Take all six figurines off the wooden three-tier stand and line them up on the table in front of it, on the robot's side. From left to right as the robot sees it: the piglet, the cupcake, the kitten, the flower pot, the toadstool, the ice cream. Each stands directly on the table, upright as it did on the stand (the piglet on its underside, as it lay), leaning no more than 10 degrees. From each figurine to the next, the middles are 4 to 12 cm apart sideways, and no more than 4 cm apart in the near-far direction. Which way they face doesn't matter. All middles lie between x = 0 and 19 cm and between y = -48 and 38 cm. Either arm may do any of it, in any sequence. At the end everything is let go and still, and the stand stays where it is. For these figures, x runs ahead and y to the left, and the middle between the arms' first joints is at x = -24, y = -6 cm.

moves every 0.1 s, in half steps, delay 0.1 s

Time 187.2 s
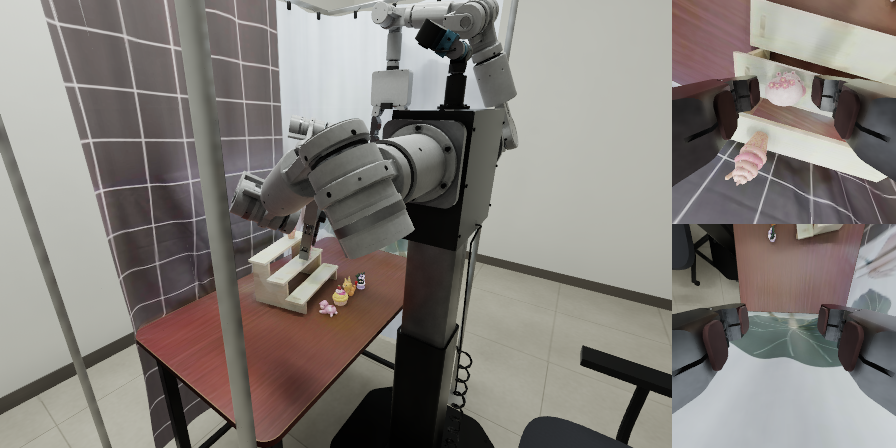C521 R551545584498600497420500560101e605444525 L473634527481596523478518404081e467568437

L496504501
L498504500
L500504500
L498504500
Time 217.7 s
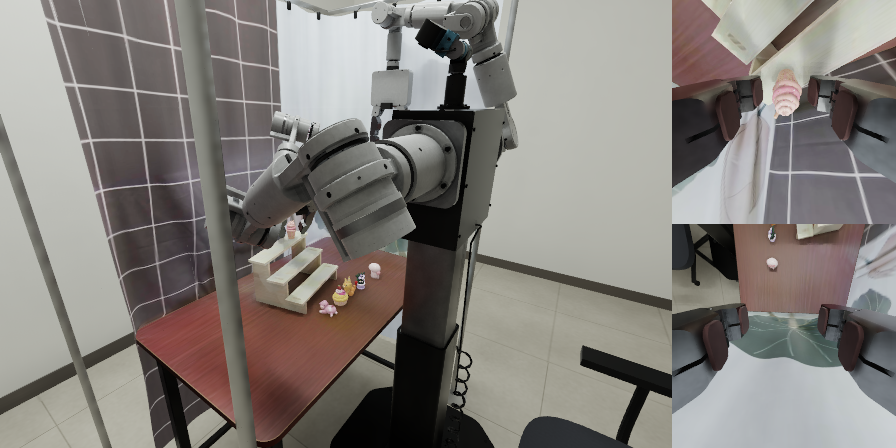C521 R551545584498600497420500560101e605444525 L457619539476585548410499456073e456573427

hold
L500500500500500498471
L500500500500500500471
L498500500500500500507
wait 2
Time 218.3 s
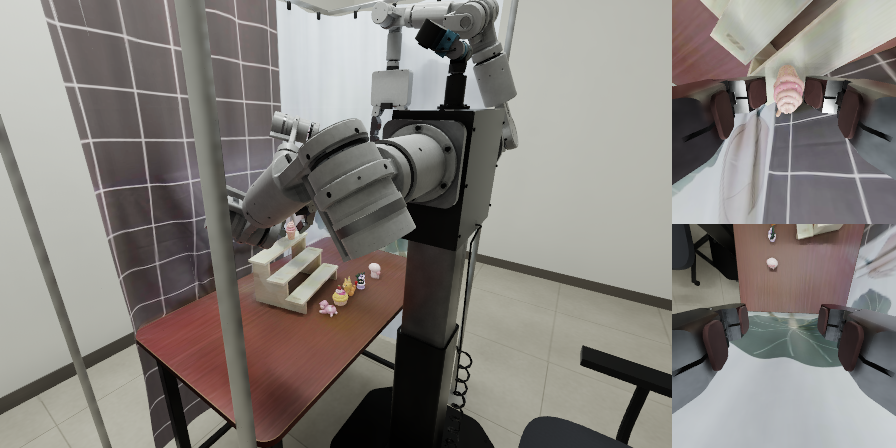C521 R551545584498600497420500560101e605444525 L457619539476585547410499456043e456573427

hold
hold
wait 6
L504482501
L508466501
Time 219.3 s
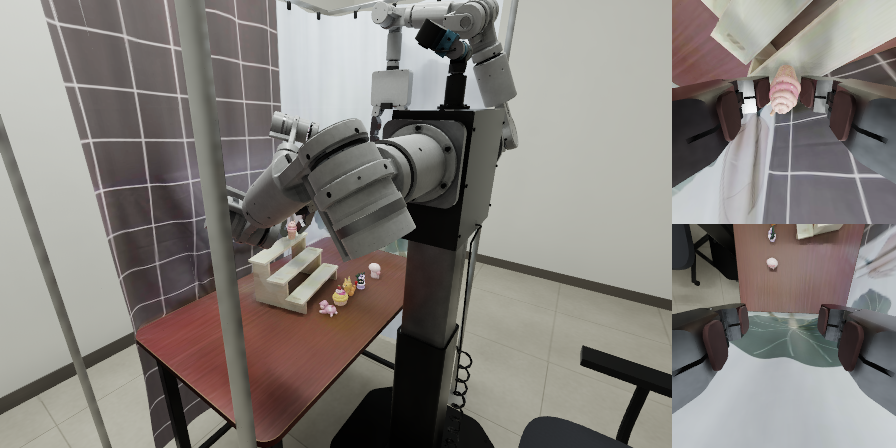C521 R551545584498600497420500560101e605444525 L457619539476585547411499455043e457572428

L521464504
L534466508
L521480506
L506494501
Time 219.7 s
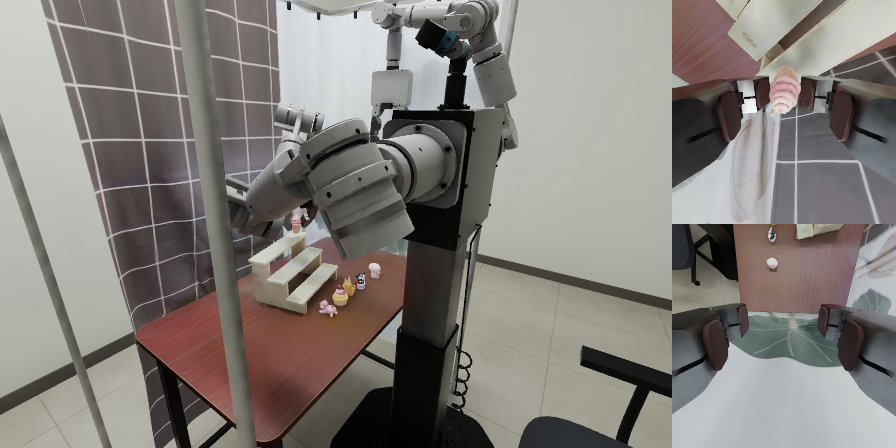C521 R551545584498600497420500560101e605444525 L463612540477585548410500457043e458569431

hold
hold
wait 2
L511506506500504500500e502500502
L546524520496518501500e509502504
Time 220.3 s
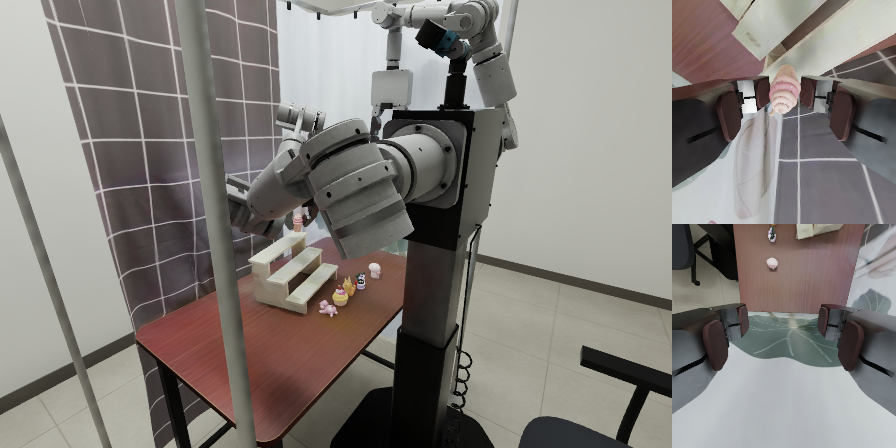C521 R551545584498600497420500560101e605444525 L463612540477585548410500457043e459569432

L589546533492538501500e518506507
L629566542492552501500e522510508
L656580541494560501500e526512510
L677586533494564499500e530512511
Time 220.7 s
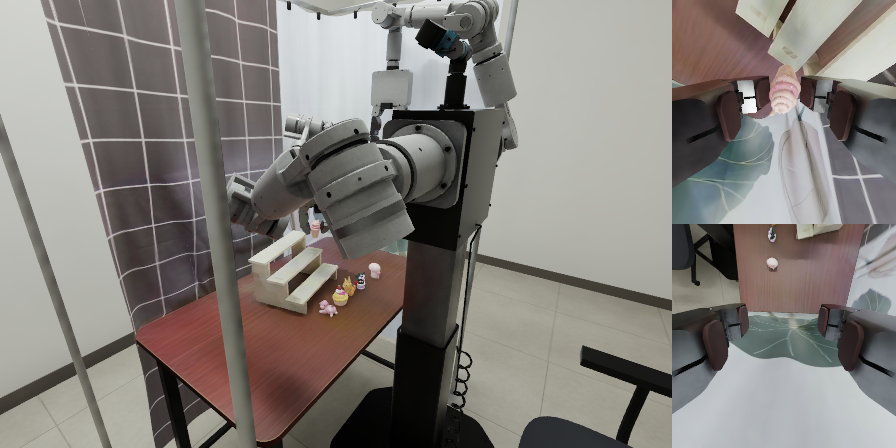C521 R551545584498600497420500560101e605444525 L488625549493587549400496493043e463570433

L685586526495564497500e535510514
L682582518499562496500e535510512
L666574509503556495500e530510509
L643562505505546495500e528508507
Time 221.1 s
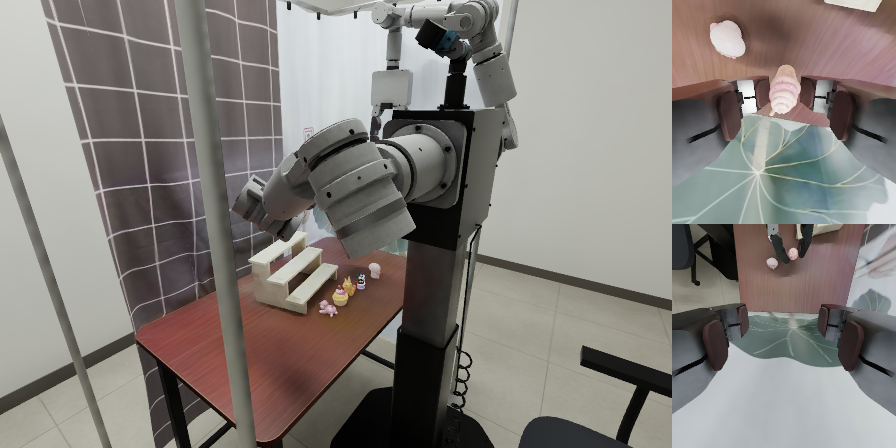C521 R551545584498600497420500560101e605444525 L527642554519587546408498540043e470572435

L616548501505536495500e526506510
L584534501504526497500e521504506
L545520500502514500500e513500506
L516508499e504500501
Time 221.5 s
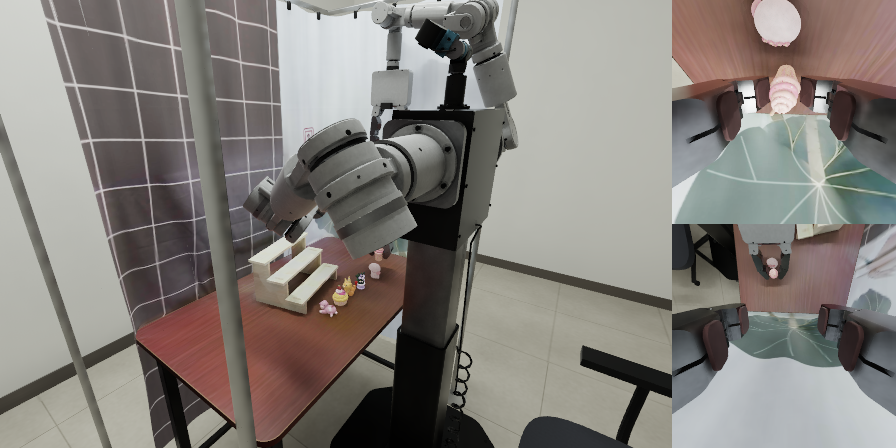C521 R551545584498600497420500560101e605444525 L546650554530585543419499558043e474574437

hold
hold
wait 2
L502508500
L500518500
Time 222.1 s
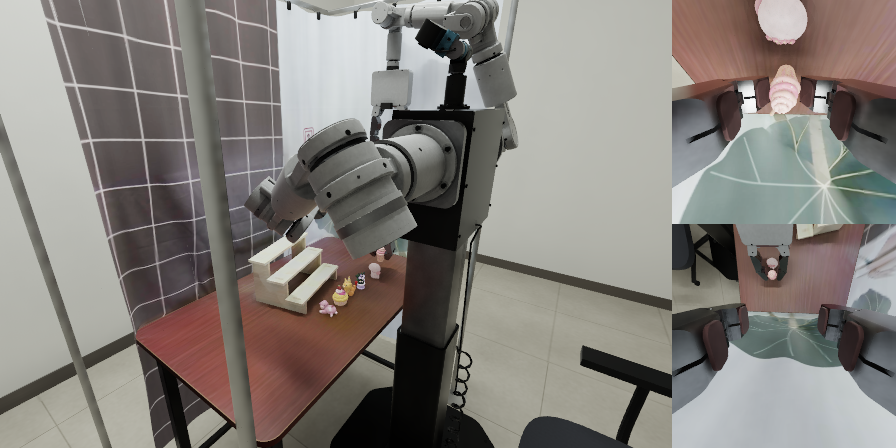C521 R551545584498600497420500560101e605444525 L547651554530585543419499558043e474574437

L500518500
L500516500
L500516498
L500514498
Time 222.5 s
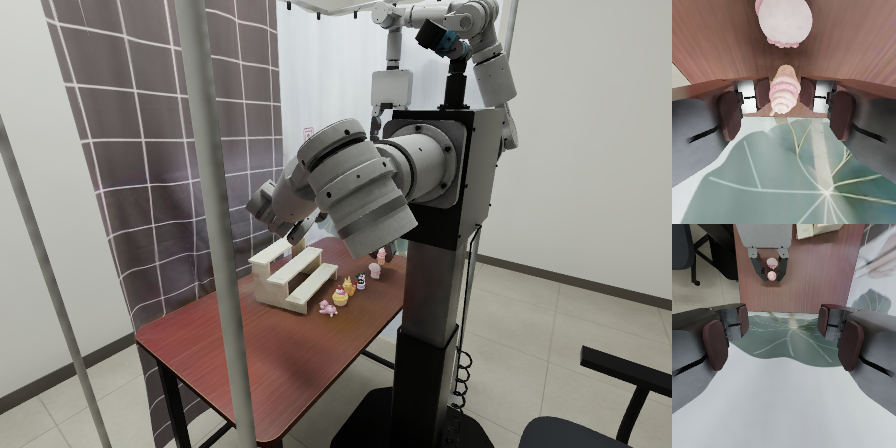C521 R551545584498600497420500560101e605444525 L548654554530585543419499559043e475575436

L500514500
L500512500
L500510500
L500508500
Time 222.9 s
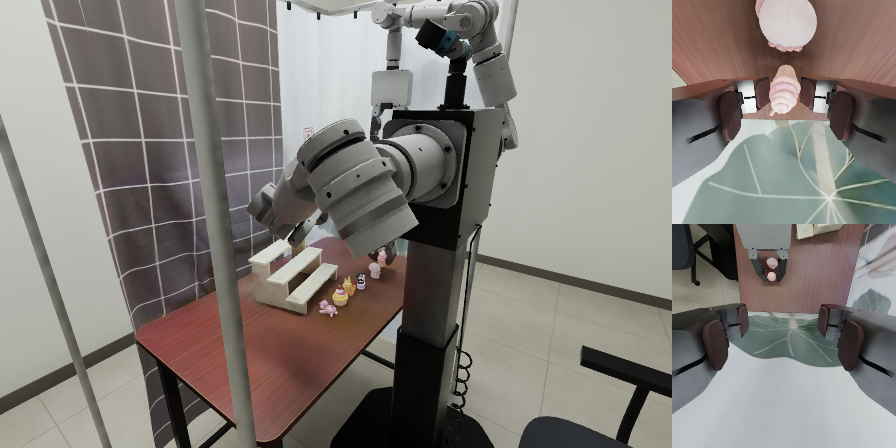C521 R551545584498600497420500560101e605444525 L548657554530585543419499559043e475576436

L500508500e492494499
L500508500e492494499
L498508498
L500506500
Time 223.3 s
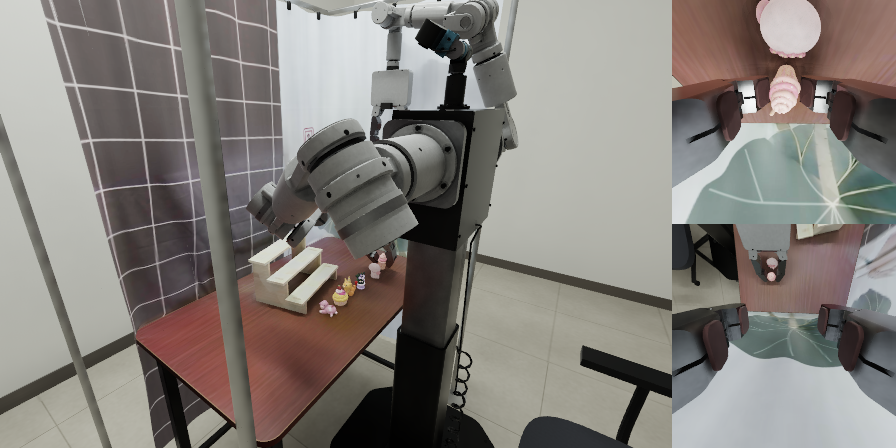C521 R551545584498600497420500560101e605444525 L548659554530585543419499559043e475576436

L500506500
L500504500
L498506500
L500506500
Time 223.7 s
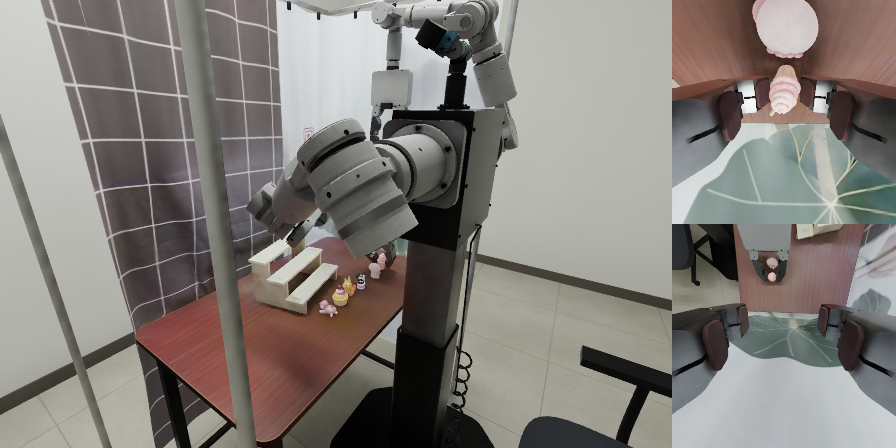C521 R551545584498600497420500560101e605444525 L548659554530585543419499559043e475576436

L502504498
L500504500
L500504500
L500506500
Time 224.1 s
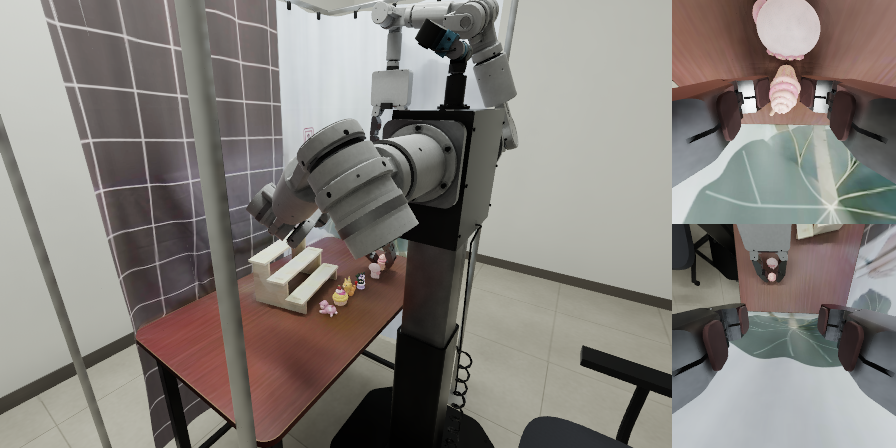C521 R551545584498600497420500560101e605444525 L548660554530585543419499559043e475577435

L500506500
L500506500
hold
hold
